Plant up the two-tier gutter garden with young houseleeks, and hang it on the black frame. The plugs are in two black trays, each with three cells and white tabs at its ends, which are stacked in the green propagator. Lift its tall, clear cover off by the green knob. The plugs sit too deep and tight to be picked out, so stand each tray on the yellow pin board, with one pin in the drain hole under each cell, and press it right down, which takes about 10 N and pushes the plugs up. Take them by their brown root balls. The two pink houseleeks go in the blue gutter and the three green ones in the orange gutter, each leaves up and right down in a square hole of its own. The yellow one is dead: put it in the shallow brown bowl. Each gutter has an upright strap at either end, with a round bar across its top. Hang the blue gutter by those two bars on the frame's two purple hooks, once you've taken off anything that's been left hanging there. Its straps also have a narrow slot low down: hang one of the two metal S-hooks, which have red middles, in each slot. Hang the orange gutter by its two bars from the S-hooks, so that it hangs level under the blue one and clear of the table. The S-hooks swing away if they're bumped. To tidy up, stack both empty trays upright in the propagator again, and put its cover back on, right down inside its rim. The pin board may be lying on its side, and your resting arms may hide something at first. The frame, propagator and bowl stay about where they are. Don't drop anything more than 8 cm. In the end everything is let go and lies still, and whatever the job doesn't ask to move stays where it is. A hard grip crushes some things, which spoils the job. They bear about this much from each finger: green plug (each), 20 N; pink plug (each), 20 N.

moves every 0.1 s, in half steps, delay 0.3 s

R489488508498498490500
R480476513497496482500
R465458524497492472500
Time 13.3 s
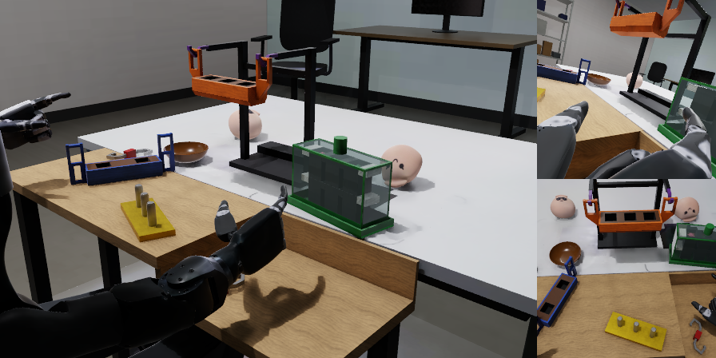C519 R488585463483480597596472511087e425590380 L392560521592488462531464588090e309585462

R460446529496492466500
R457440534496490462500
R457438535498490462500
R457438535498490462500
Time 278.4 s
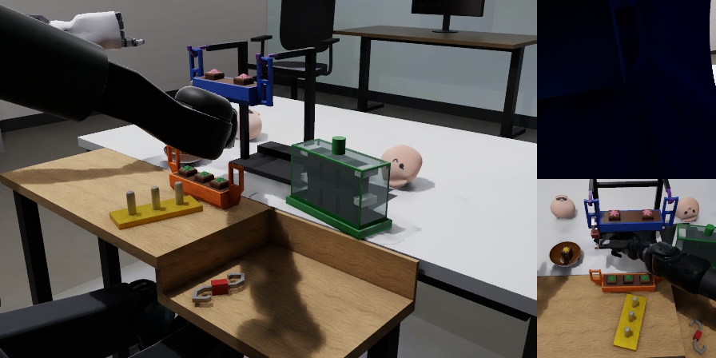C519 R461567540430501571571516569004e473544433 L421531567531515594595499469043e319522534

R497514496
R497508496
R497508496
R499508496
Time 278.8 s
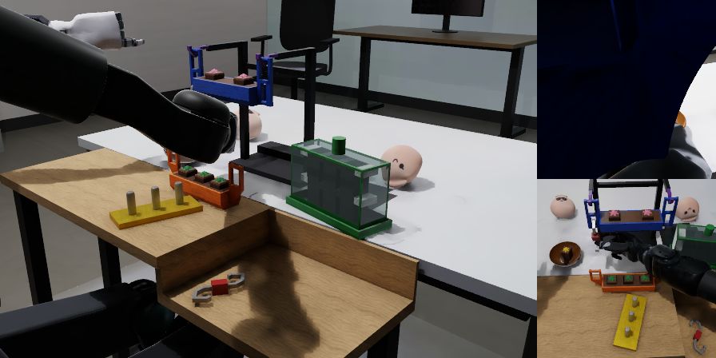C519 R461569540430501571571516569004e472545433 L421531567531515594595499469043e319522534

R502508498
R502506498
hold
hold
hold
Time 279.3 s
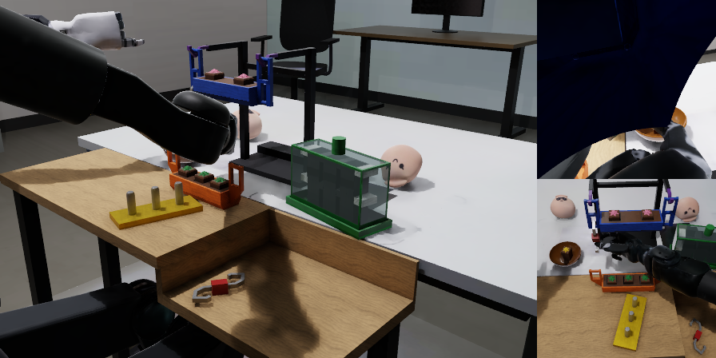C519 R461570539430501571571516569004e472545433 L421531567531515594595499469043e319522534

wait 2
R500500500500502498518
R500500500500502498518
R498500500500500500511
hold
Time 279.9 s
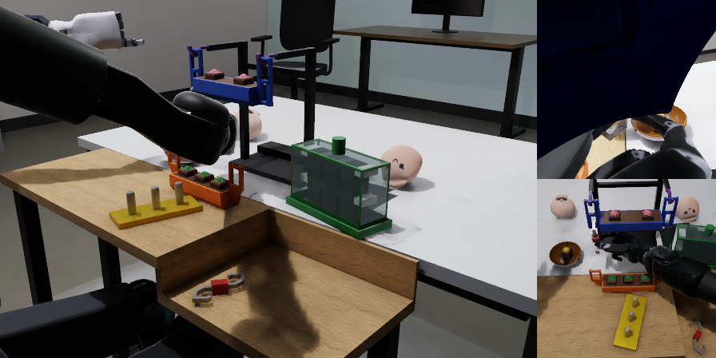C519 R461570539430502572571516569005e472545433 L421531567531515594595499469043e319522534

hold
hold
hold
R509502494
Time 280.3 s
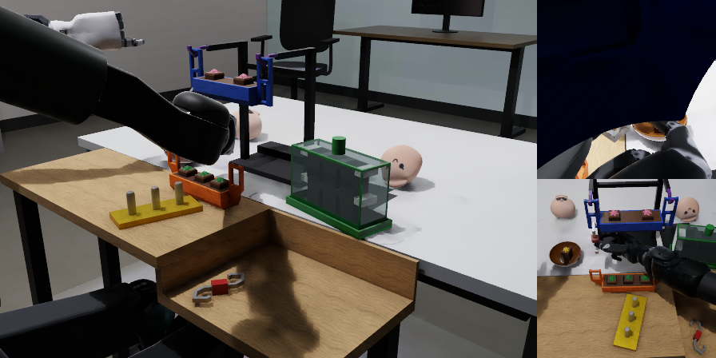C519 R460570539430502572571516569012e472545433 L421531567531515594595499469043e319522534

R516504489
R528506483
R537506480
R543504468498502498500 L513504478493502505500
R548502460494502499500 L525510455487504508500
R549496451491502497500 L540510435485508509500
R548494449489502498500 L547506427485510509500
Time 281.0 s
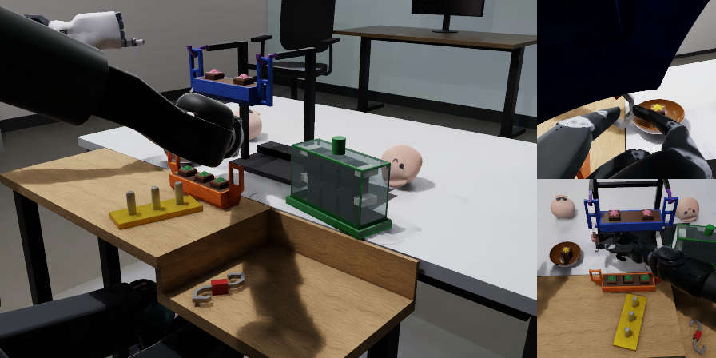C519 R464571536430502571570516569012e475545430 L421531567530516594595499469043e319522534

R546492450489502498500 L549506427485510509500
R546492450489504496500 L548502425485510507500
R546490450489504496500 L548504425483510507500
R546488448488502498500 L550506423483510509500
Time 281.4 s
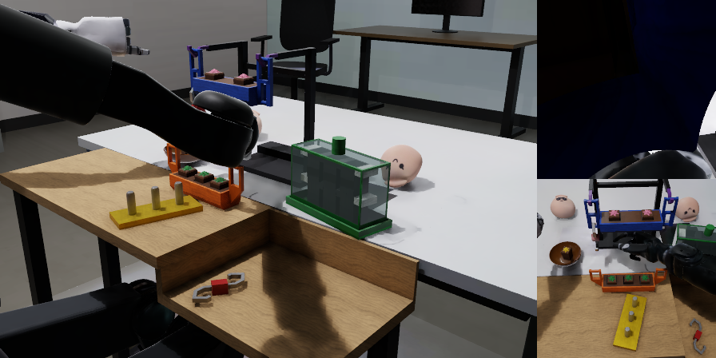C519 R470570528429506570570519569012e481543422 L426535558530528591595503468043e325522535

R535490466491502497500 L536498447491508506500
R535490466493502497500 L538496445492508503500
R534486460491502497500 L539504439487506506500
R537486453489502496500 L546510423483510509500e568486505
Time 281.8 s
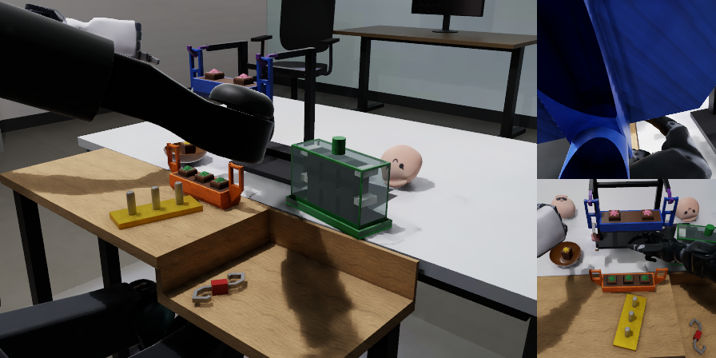C519 R477570519430513570571523566012e487539414 L433538546531540586593505464043e334523537

R533486468493502495500 L536502445490510504500e547480504
R533484466493502497500 L536492449492508501500
R532486458491500497500e523452470 L539500445487506506500
R537484451489500498500e527444465 L547510429481508509500
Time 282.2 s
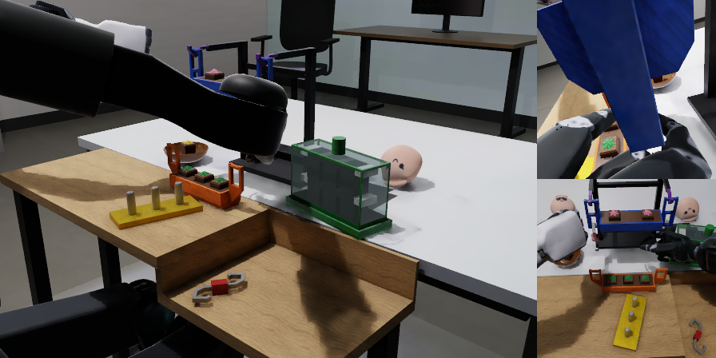C519 R481569512430518570572526565012e491534408 L439542536531550581592507461043e344523538

R534474470495502495500 L534502450488506504500
R527464469497500494500 L535506452488506502500
R521470454495496497500 L538520445483506507500
R525468443493496497500 L544528434479506510500
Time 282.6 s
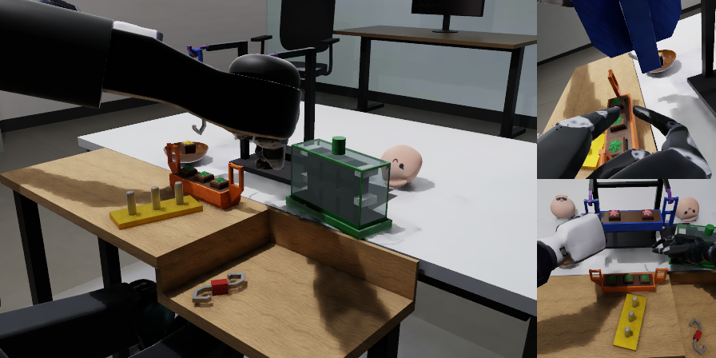C519 R486569504430523568572530563012e495528402 L445544526531559575590508457043e353523537

R526478461e514448473 L531514454487504506500
R519472458496498499500e512440472 L533516454487506504500
R512452451497492496500 L536524449481504507500
R515438445501490496500 L542532438477506510500
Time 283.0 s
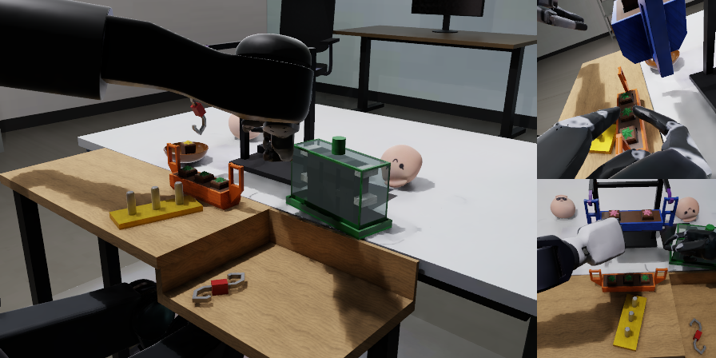C519 R489565496429527565570531564012e498522396 L451548517529568567589508454043e362525536

R518460461 L531520454485506507500
R517468457497496496500 L531520454485504507500
R509464444495492497500e502442461 L536526447481504507500
R512456435495492495500e500432453 L542532436477506510500
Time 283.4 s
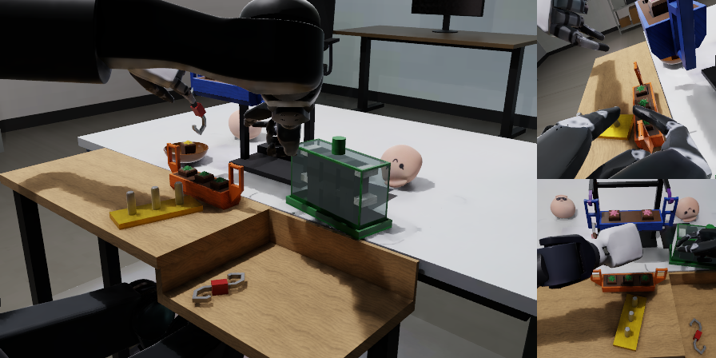C519 R489559487426528561567532567012e499513389 L457553509527577558587507451043e370527533

R516454463501496494500 L529522453485506507500
R522450474503498491500 L529524453487506506500
R519460466498496490500 L532532446483506507500
R523460458496494487500 L536540437479508510500
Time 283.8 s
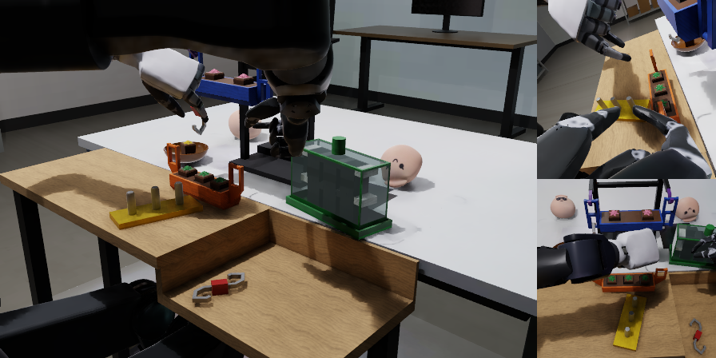C519 R490555477423531555563535569013e500505382 L462558501523584548586506449043e378530529

R520468472498498490500e493454483 L523526454485506507500
R526470486502500486500e492454491 L519532454487506506496
R532458495502500477500 L522542448485508509500
R536446498504498473500 L524554439484510511500
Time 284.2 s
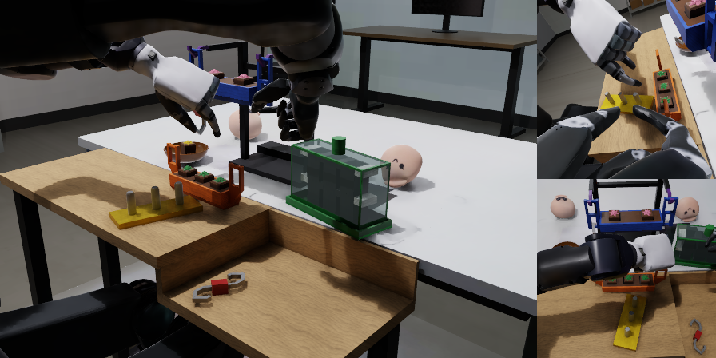C519 R493550470423536552563532571013e499499378 L468563492521590539584504446043e384533525

R524464498503500481500 L515536455489506506500
R526470498501502482500 L511538456489506506495
R536472494498502476500e492464499 L514548451487508506495
R542464497499502472500e490458500 L517558444485510509500e526518471
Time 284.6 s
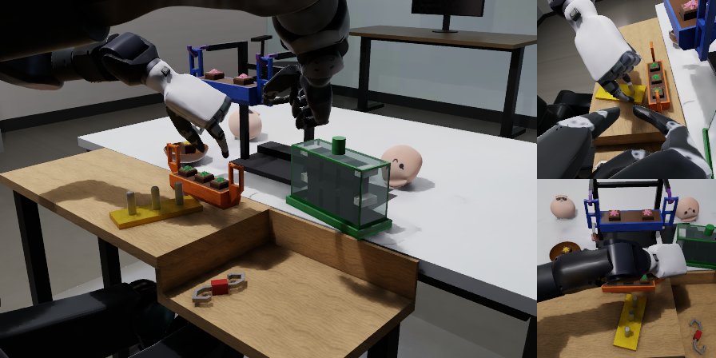C519 R498545468427546551566525571013e498492376 L472571485518594530582503443043e389537520

R527462504505500479500 L509540458489508506500e519506483
R525458506507500481500 L512536460491506506494
R533468501502500477500 L517542455489508506494
R540466497500502474500 L517554444487510508500
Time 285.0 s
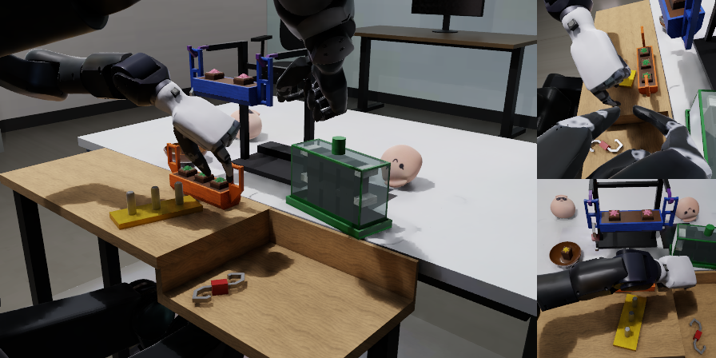C519 R504543466435557550569517570013e497487376 L475580476515596522579502439039e392541516

R526472500501502482500e490470502 L509540456491508506500
R520476501502502486500e490470504 L509538456489506506493
R519470503504500485500 L514546451487508506493e527502469
R521462507505500481500 L517556442485508509500e536500460
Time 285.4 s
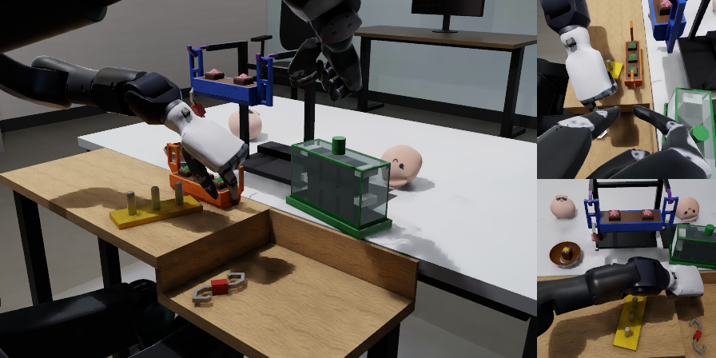C519 R510538466443565550571507571013e496484375 L478587470513598516576501435034e396544511

R515476504502500488500 L512534462493506505500
R507484503 L514522465492506501494
R502492502 L513528465492508503494
R502496500 L511534468493506505500e527496467
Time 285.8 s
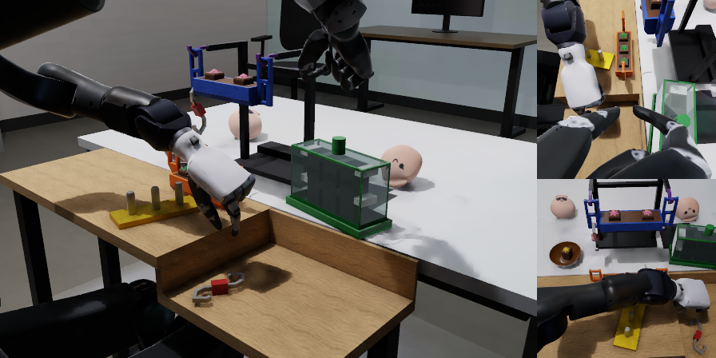C519 R513535466450570551571500570013e495480375 L479598462508599507574499433027e400546505

Re495484507 L509528468494504503500e526490471
Re495484507 L508520476496504503500
R499486506 L512502486
R497488509 L506504489
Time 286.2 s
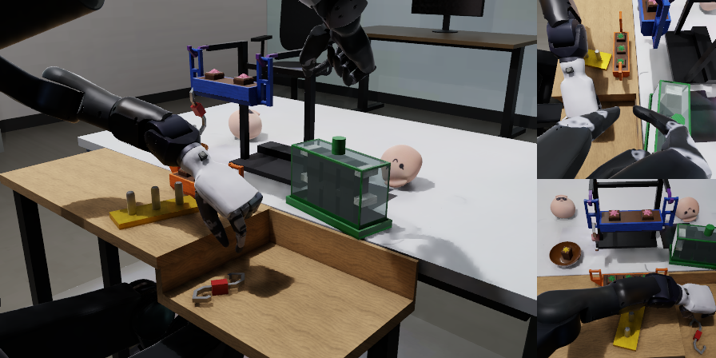C519 R514534466451571551572499570013e494480375 L481604456506600502572497430021e404547500

L504508487
R502506498 L502512489498504500500e514486489
L502512488e516484487
L505510493500502500500
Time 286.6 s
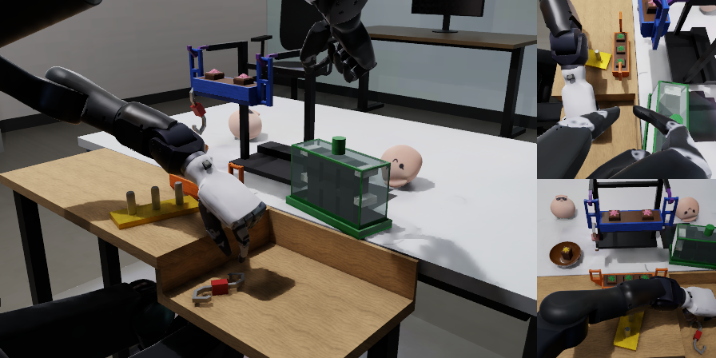C519 R514533466451571551571498570013e494478376 L483606454505600500571496430021e407546497

L511504492
L505504491
Re497490505 L501502494
Re497490505 L499498496e508488499
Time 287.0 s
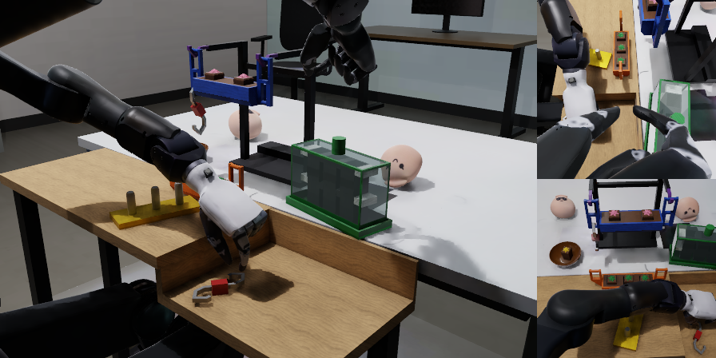C519 R514533466451571551571499570013e494478376 L483609453505600499571496429021e408545495

R498496502 Le506488499
R498496502 L504496501
R500504498 L506492501
R500504498
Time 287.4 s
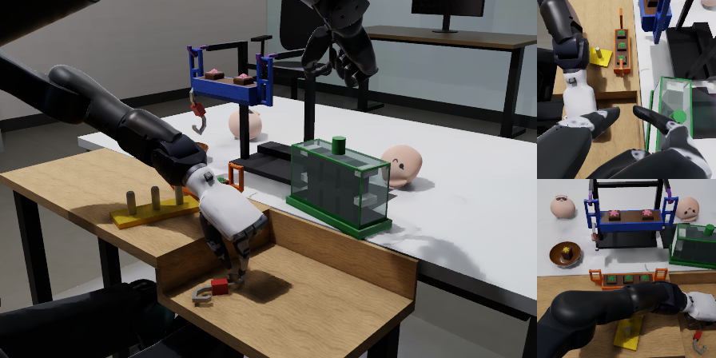C519 R514534466451571551572499570013e493477376 L482610452504600498570496429021e409545494

hold
hold
hold
hold
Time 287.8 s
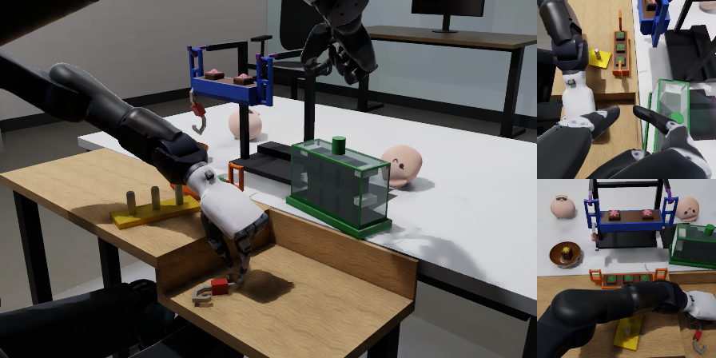C519 R515533466451571551572499570013e493477377 L483609452505600498570496429021e409545494

L502510500
L502520500
L499532496
L497538492
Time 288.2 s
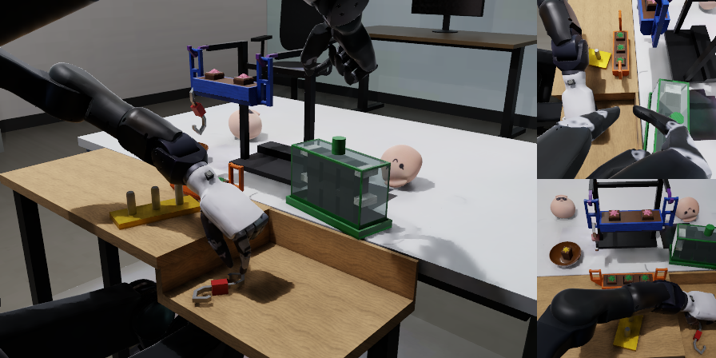C519 R515533466451571551572499570013e493477377 L483609452505600499570496429021e409545493

L494536491
L496530490e509506470
L496520490e509500480
L499508492
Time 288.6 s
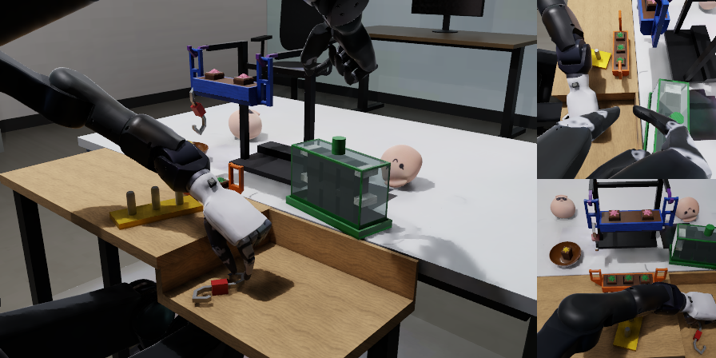C519 R515533466451571551572499570013e493477377 L485613453506600499571495429021e410546490

L499498492
hold
hold
L500500500498502502482
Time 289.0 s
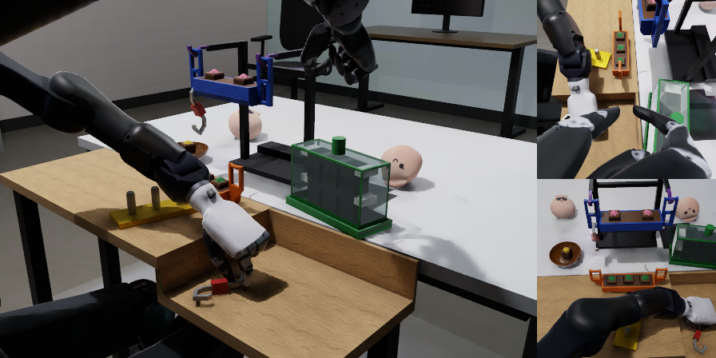C519 R515533466451571551572499570013e493477377 L484617452505600499570496429021e411547487

L500500500498502500482
hold
hold
hold
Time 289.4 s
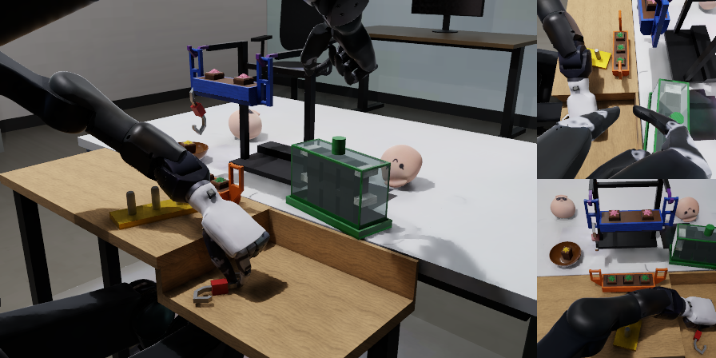C519 R515533466451571551572499570013e493477377 L484617452505600498570496429004e411547487

hold
L500488500
L500474500
L497454505494496501500
L494442515490492500500
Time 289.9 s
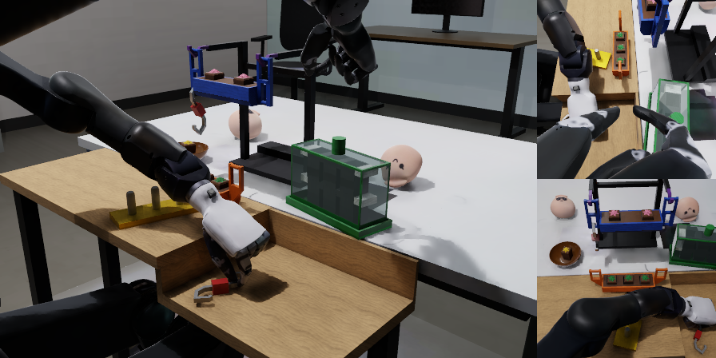C519 R515533466451571551572499570013e493477377 L484617451505600498570495428004e411547488

L488436524481490497500
L481436530475486496500
L475438535469482497500
L469440535465482498500e447490574
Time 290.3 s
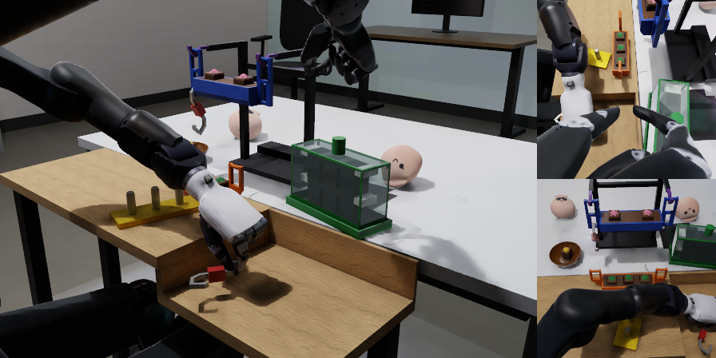C519 R515533466451571551572499570013e493477377 L482608449505600491571491430004e409544494

L467442534465480498500e444494568
L467444534467480497500
L467442532463482498500
L466444530463482498500
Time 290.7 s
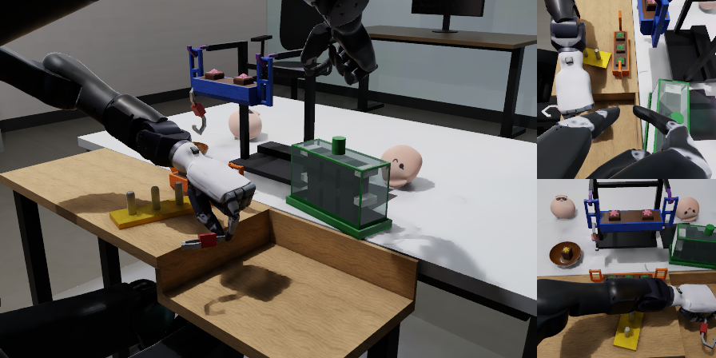C519 R515533466451571551572499570013e493477377 L479595451509595470577474441004e402542507

L466448530464480500500
L464446526464480500500
L468450530465480498500
L471454533467478497500
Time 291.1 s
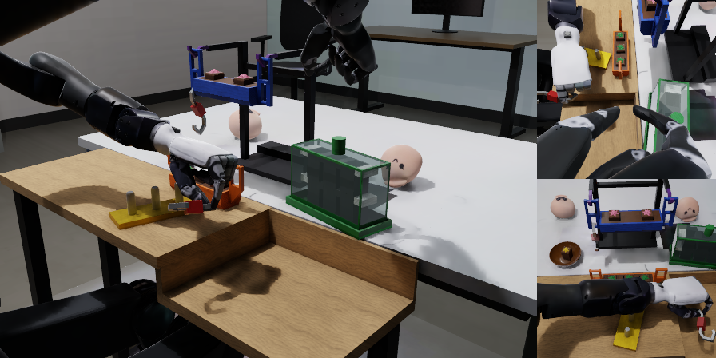C519 R515533466451571551572499570013e493477377 L473582454516585449582460459004e391543516

L483470545474472500500
L491480554478468504500
L499490565483464505500
L504496572485462505500e456530503
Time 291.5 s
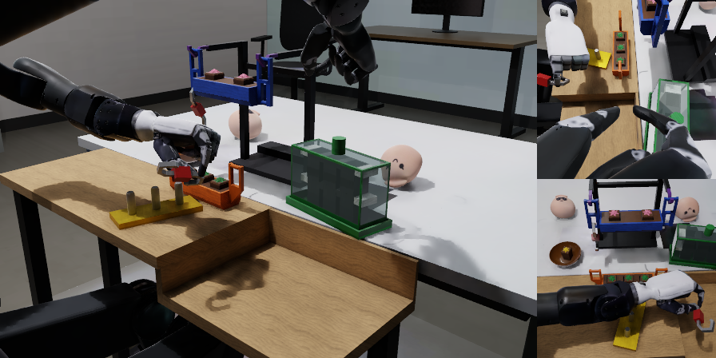C519 R515533466451571551572499570013e493477377 L469570458526570434585451481004e381546521

L508498574487460504500e461530498
L508502570485460505500
L508502560481466505500
L513500555478470504500
